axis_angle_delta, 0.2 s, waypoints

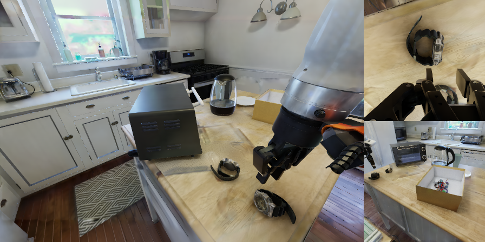R 370 175 105, 14 7 -99, 35 93 11, 37. Camera 302 467 382, 71 -53 -47, -63 -78 -6

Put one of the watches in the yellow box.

position: -0.8 0.9 -3.4; rotation: -0.33 0.87 -0.36 3.0
